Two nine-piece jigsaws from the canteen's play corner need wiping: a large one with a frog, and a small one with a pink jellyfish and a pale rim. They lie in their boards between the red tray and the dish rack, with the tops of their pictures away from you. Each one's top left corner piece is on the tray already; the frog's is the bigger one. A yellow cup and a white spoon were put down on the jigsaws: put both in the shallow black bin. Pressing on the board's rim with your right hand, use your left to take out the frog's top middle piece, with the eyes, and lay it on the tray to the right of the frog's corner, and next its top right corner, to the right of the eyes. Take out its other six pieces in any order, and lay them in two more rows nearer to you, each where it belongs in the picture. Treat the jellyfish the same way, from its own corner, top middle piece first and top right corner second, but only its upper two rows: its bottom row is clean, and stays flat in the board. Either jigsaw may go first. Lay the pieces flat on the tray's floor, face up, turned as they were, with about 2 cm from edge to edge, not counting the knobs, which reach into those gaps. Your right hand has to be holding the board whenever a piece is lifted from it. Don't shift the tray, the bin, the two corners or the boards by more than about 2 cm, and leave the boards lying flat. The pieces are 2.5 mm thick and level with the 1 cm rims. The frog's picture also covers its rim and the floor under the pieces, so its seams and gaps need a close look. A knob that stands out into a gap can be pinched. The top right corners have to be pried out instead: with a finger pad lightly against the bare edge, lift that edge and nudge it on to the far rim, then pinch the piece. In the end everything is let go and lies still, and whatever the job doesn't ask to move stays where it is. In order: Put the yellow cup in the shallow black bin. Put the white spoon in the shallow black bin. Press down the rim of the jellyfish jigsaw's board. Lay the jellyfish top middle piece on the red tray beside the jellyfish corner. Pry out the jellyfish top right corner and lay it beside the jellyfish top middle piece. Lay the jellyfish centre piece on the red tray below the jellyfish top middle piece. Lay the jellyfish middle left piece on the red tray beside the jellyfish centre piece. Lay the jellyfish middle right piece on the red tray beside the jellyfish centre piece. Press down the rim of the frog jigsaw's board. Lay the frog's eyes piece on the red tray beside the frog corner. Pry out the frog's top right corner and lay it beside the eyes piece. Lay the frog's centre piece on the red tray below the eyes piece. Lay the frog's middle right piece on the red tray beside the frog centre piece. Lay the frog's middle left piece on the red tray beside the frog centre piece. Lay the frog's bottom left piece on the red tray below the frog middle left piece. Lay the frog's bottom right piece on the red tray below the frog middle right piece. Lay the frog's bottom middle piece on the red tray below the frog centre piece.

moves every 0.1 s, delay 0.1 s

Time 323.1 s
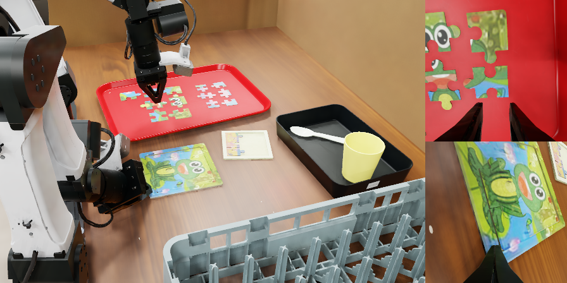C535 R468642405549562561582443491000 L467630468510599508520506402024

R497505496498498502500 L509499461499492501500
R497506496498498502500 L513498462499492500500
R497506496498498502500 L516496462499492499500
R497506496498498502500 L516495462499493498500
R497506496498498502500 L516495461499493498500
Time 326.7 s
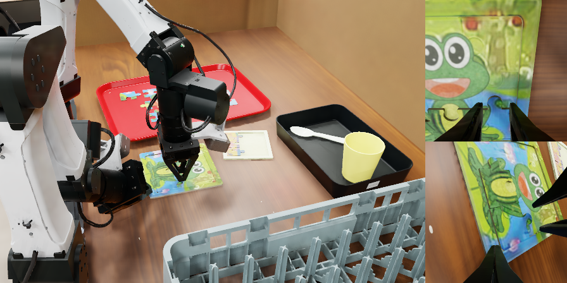C535 R468642405549562561582443491000 L484640412502600499526498403024

R497506496498498502500 L499504499
R497506496498498502500 L496507502501499503500
R497506496498498502500 L494509503502500504500
R497506496498498502500 L494510503502500504500
R497506496497498502500 L494510503502500504500
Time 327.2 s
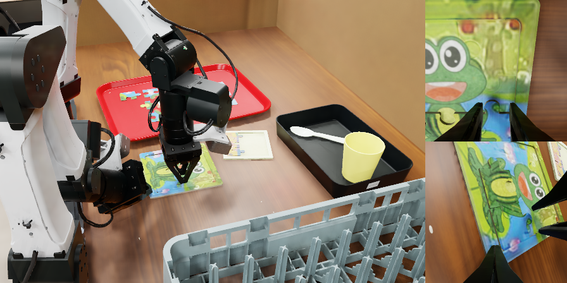C535 R468642405549562561582443491000 L484642411501600499526499404024

R497506496497498502500 L494510503502500504500
R497506496498498502500 L494510503502500504500
R497505496498498502500 L494509503502500504500
R497506496498498502500 L495505502
R497506496498498502500 L496503502501500502500
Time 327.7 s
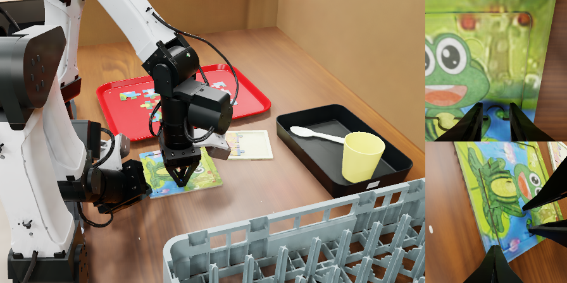C535 R468642405549562561582443491000 L484644412498600501527501404024

R497506496498498502500 L496503502
R497506496497498502500 L495504502
R497506496497498502500 L495504502
R497506496498498502500 L495504502
R497506496498498502500 L495504502
R497506496498498502500 L495504502
R497506496498498502500 L496504502
R497506496498498502500 L495503502
R497506496497498502500 L496503502
R497506496497498502500 L496503502
R497506496498498502500 L497503502
R497506496498498502500 L497503502
R497506496498498502500 L497503501500500502485
R497506496498498502500 L497503502500500501485
R497506496497498502500 L497503502501500501493
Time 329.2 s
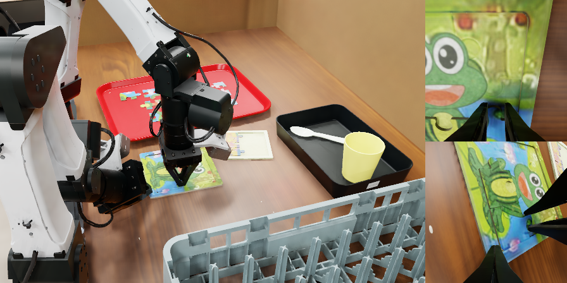C535 R468642405549562561582443491000 L483644412498600501527501404014

R497506496497498502500 L496503502
R497506496498498502500 L496503502
R497505497498498502500 L497503502
R497506496498498502500 L501490499498500497500
R497506496498498502500 L506478497496500493500
R497506496498498502500 L508468496494500490500
R497506496497498502500 L511458494492500487500
R497506496497498502500 L512457494492500487500
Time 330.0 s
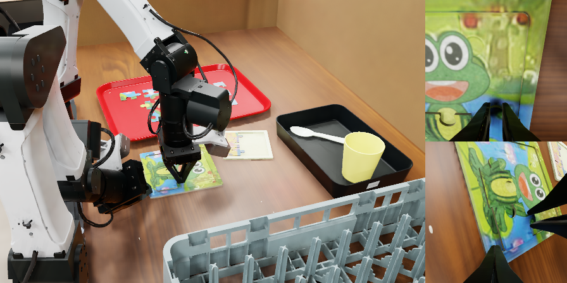C535 R468642405549562561582443491000 L484640411502600498527498404012

R497506496498498502500 L510463495493500488500
R497506496498498502500 L507474496495500492500
R497506496498498502500 L505480498497500494500
R497506496498498502500 L504484498497500495500
R497506496498498502500 L504484498497500495500
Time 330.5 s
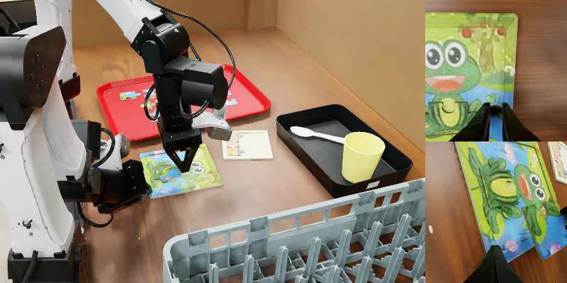C535 R468642405549562561582443491000 L486635410508600495526493404012

R497506496497498502500 L504484499497500495500
R497506496497498502500 L504484499497500495500
R497506496498498502500 L503487499498500496500
R497506496498498502500 L502493500
R497506496498498502500 L501497500
R497506496498498502500
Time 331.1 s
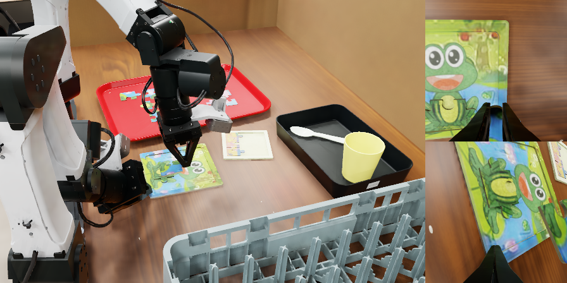C535 R468642405549562561582443491000 L487631410512599493526490404012

R497506496498498502500
R497506496497498502500 L497495513501500499500
R497506496497498502500 L493492526503499497500
R497505496498498502500 L489492537504499497500
R497505497498498502500 L488495544505500498500
R497506496498498502500 L488499547507501498500
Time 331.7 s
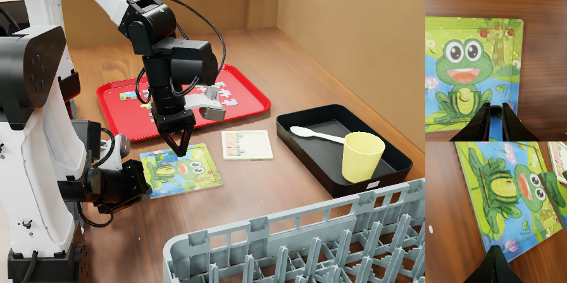C535 R468642405549562561582443491000 L483628418515599493528489405012

R497506496498498502500 L492501534506502498500
R497506496498498502500 L492502534506502498500
R497506496498498502500 L490503538506501499500
R497506496497498502500 L488503546507501498500
R497506496497498502500 L493502533506502498500
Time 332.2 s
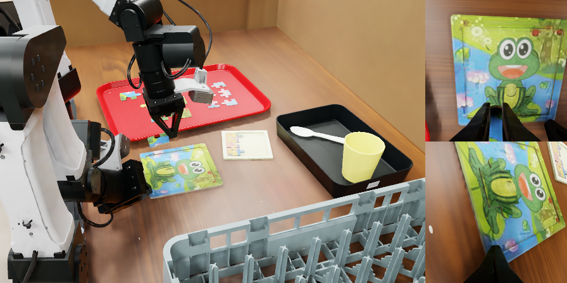C535 R468642405549562561582443491000 L478627433517598497530492405012

R497506496498498502500 L492503533506503499500
R497506496498498502500 L490504538506502499500
R497506496498498502500 L487503545507502499500
R497506496498498502500 L491502531506503499500
R497506496498498502500 L491503531506504500500
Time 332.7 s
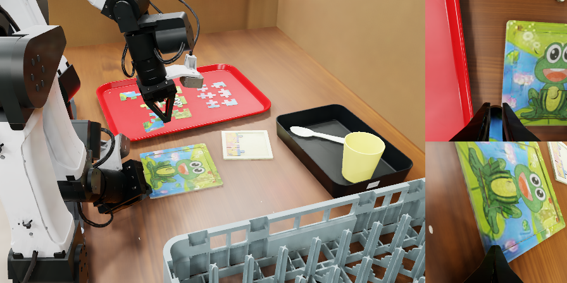C535 R468642405549562561582443491000 L475627445520598501531494405012

R497506496497498502500 L488504537506503500500
R497506496497498502500 L485504544506502500500
R497506496498498502500 L490503530505504500500
R497506496498498502500 L490504529505505501500
R497506496498498502500 L488506534505504501500
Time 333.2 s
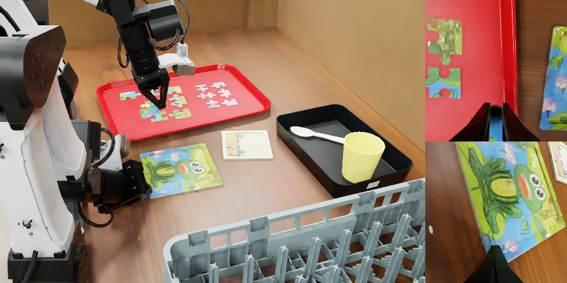C535 R468642405549562561582443491000 L470627459522597506532499405012

R497506496498498502500 L486506541505503500500
R497506496498498502500 L491505527503505500500
R497506496497498502500 L493505521503506499500
R497506496497498502500 L493506521504505498500
R497506496498498502500 L491516515501504504500
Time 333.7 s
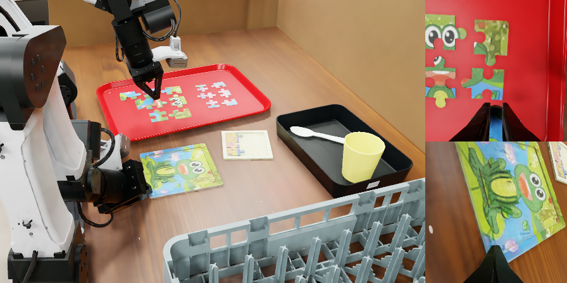C535 R468642405549562561582443491000 L466628471524597511533503406012

R497506496498498502500 L490524505497504510500
R497506496498498502500 L492523499496503510500
R497506496498498502500 L492522497495502510500
R497506496498498502500 L493520497495501509500
R497506496497498502500 L492521497495501510500
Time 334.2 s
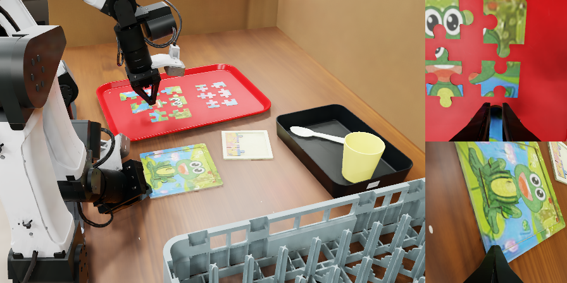C535 R468642405549562561582443491000 L463634473515599509530504405012

R497506496497498502500 L494517498496501508500
R497506496498498502500 L494515498496501507500
R497505496498498502500 L495513499496501506500
R497506496498498502500 L495513499496501506500
R497506496498498502500 L495512499497500505500
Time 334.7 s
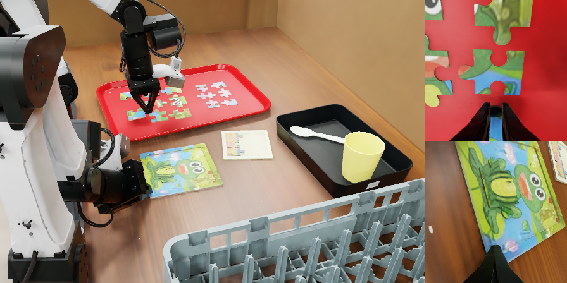C535 R468642405549562561582443491000 L460640472504600504530503404012

R497506496498498502500 L497510499497500504500
R497506496498498502500 L497509499497500504500
R497506496497498502500 L496510499497500504500
R497506496497498502500 L498508499498500503500
R497506496498498502500 L498506500
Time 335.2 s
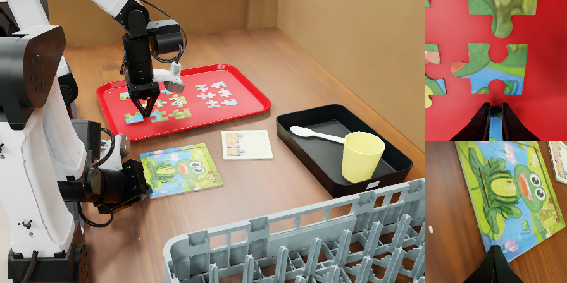C535 R468642405549562561582443491000 L459642471501600502529502404012

R497506496498498502500 L499505500
R497506496498498502500 L499505500
R497506496498498502500 L499505500
R497506496498498502500 L499505500
R497506496497498502500 L499504500
R497506496497498502500 L500503500
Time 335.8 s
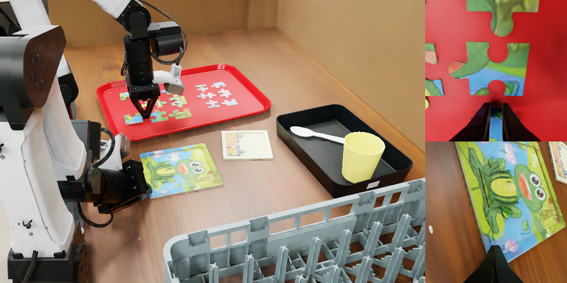C535 R468642405549562561582443491000 L459642471499600502530502404012

R497506496498498502500
R497506496498498502500
R497506496498498502500
R497506496498498502500
R497506496498498502500 L498502500499500501500
R497506496497498502500 L497504499499500503500
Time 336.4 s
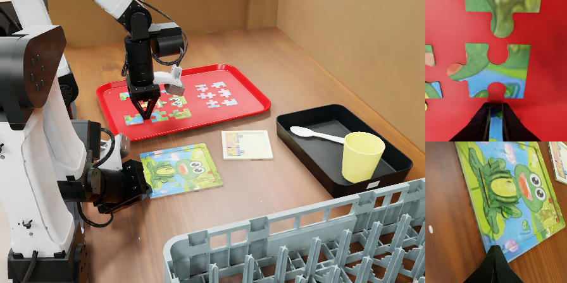C535 R468642405549562561582443491000 L459643471499600501529501404012

R497506496497498502500 L496505498499500503500
R497506496498498502500 L497504498499500503500
R497506496498498502500 L498503499499500502513
R497506496498498502500 L498503499499500502513
R497506496498498502500 L498503498499501502508
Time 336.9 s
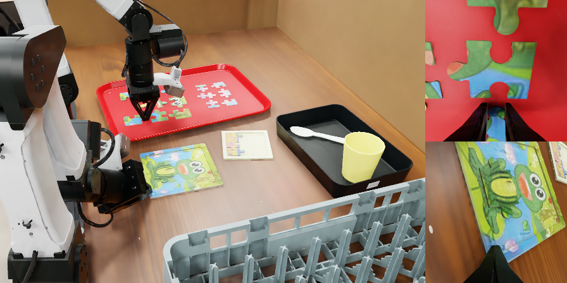C535 R468642405549562561582443491000 L458644472497600501530502405023

R497506496498498502500 L498503496
R497506496497498502500 L498503496
R497506496497498502500 L498503496
R497506496498498502500 L506490500502501494500
R497505496498498502500 L513477504505501487500
R497506496498498502500 L518466506508501481500
R497506496498498502500 L518462506509501480500
R497506496498498502500 L513469504507500484500
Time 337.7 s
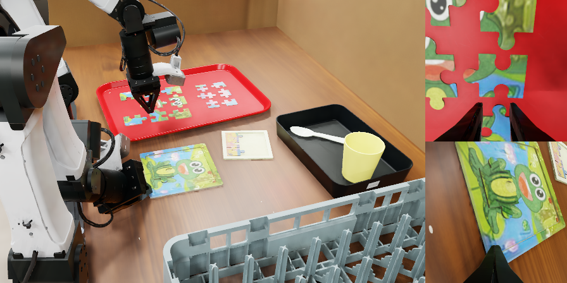C535 R468642405549562561582443491000 L463635474514599508530503405024

R497506496498498502500 L509475503506500488500
R497506496497498502500 L509487488502501494527
R497506496497498502500 L510494474499502499527
R497506496498498502500 L511498463497501502512
R497506496498498502500 L511498461497498504500
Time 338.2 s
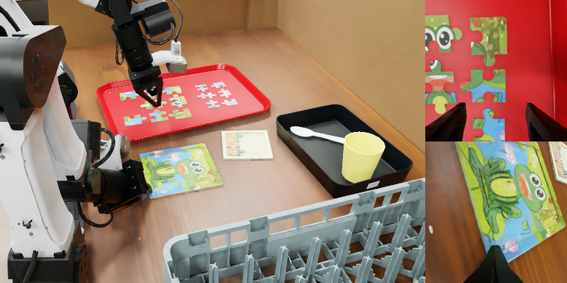C535 R468642405549562561582443491000 L466631467522597508524502403050

R497506496498498502500 L513495462498495503500
R497506496498498502500 L513491478500493500500
R497506496498498502500 L514490478500493499500
R497506496498498502500 L514491473500494500500
R497506496497498502500 L516492464500496501500
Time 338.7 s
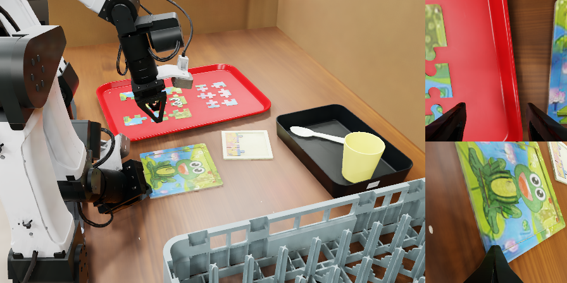C535 R468642405549562561582443491000 L469632452516599503522499402050

R497506496497498502500 L513492477501495500500
R497506496498498502500 L514492476500494500500
R497506496498498502500 L515492471500495500500
R497506496498498502500 L517492462499496500500
R497506496498498502500 L513492475500495500500
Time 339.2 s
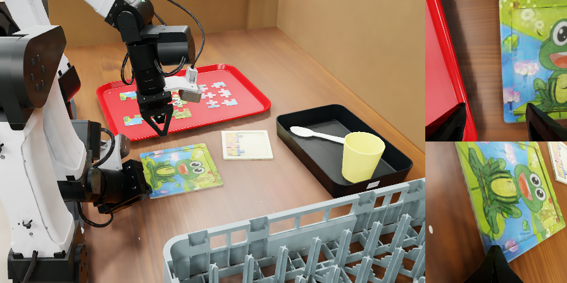C535 R468642405549562561582443491000 L473632438512599500520498402050

R497506496498498502500 L513497475500495500500
R497506496497498502500 L514501470499496500500
R497506496497498502500 L514504466499497501500
R497506496498498502500 L514501470498497499500
R497506496498498502500 L514501474498497499500
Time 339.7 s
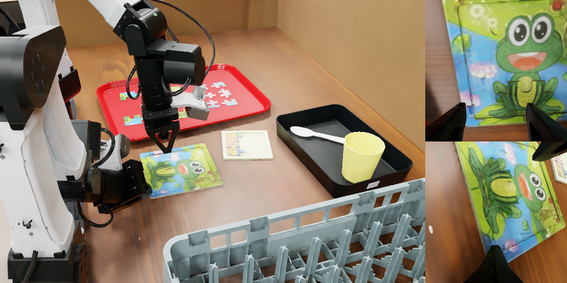C535 R468642405549562561582443491000 L476635427507600500521498402050

R497506496498498502500 L512502478497497499500
R497506496498498502500 L511503480497498500500
R497506496498498502500 L509501482497498500500
R497506496497498502500 L510499484497499499500
R497506496497498502500 L508499489498499499500
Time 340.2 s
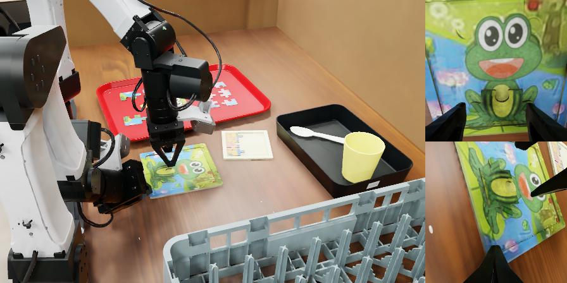C535 R468642405549562561582443491000 L477638422505600498522497402050

R497506496498498502500 L505500492500499500500
R497506496498498502500 L504502494
R497506496498498502500 L504502494501499501500
R497506496498498502500 L504502495
R497506496498498502500 L504500495
